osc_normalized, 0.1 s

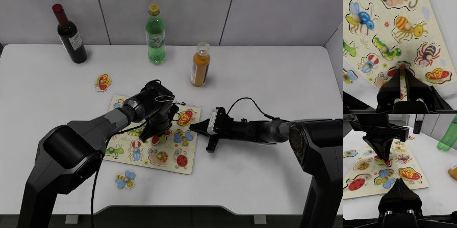R 362 -78 17, 24 85 -46, 96 -27 0, 0. L 341 30 26, -2 0 -100, 73 -68 -1, 11. Camera 9 -3 847, 44 0 -90, 1 -100 1

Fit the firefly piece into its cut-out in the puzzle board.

[0.000, 0.000, 0.000, 0.000, 0.000, 0.000, 1.00, 0.003, -0.002, 0.002, 0.000, 0.000, 0.000, 1.00]
